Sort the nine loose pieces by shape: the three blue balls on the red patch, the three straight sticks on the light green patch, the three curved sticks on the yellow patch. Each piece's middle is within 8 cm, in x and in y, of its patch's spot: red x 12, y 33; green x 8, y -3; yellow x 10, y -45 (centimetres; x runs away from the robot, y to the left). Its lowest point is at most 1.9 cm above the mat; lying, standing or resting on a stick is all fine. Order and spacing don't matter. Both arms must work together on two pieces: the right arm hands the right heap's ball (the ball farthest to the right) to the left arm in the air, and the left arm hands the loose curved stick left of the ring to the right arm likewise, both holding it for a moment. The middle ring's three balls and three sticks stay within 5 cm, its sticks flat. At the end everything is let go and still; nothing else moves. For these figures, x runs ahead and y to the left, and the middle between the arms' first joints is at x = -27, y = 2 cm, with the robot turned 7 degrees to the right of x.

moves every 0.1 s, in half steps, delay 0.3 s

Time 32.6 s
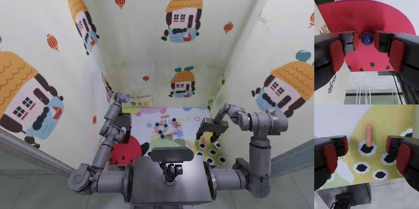C550 R604770375499600501598501478106e594617320 L419781379499593464600498491070e411692353

L500464500500500500508e508460502
L502488501
Le506494501
Le509494500
Le509492500
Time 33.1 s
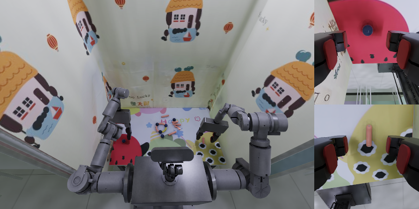C550 R604770375499600501598501478106e594617320 L419769379498594465599498490106e412684353

Le509492500
Le509492500
Le509492500
Le509492500
Le509492500
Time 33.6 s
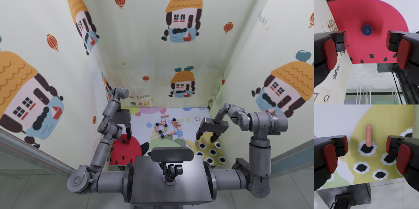C550 R604770375499600501598501478106e594617320 L419770379498594465600498490106e411684353

L504500506e509492500
L515498525506496501500e511488501
L534496549517492501500e503492499
L555492570523492502500e503492499
L574488582527490499500e513484500
L591482588530488497500e512486499
L613476585531488495500e512484499
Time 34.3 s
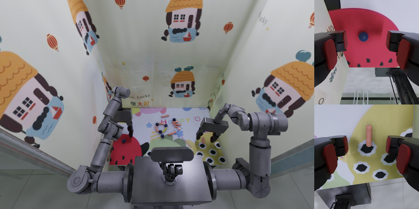C550 R604770375499600501598501478106e594617320 L424769386499596472600500494106e413682353

L629474573530488492500e517480497
L644476555527488491500e517482497
L651480532521488488500e520480496
L654486507516488485500e517482497
L649496480511488485500e515484496
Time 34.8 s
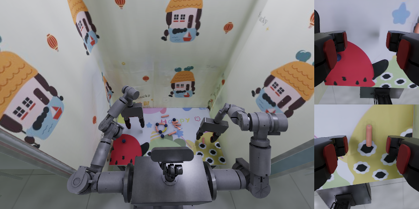C550 R604770375499600501598501478106e594617320 L451764406504600498600496506106e417678353

L637506459504490486500e515484496
L620516444499490488500e518484495
L602522435495490491500e518486495
L581526432493490492500e513488495
L560524440494492495500e508490497
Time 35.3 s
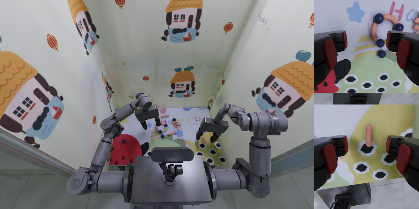C550 R604770375499600501598501478106e594617320 L489763403515598510597483516106e422673352

L540520453495494497500e507494499
L523512471496496498500e504496500
L510504489e500498500
hold
hold
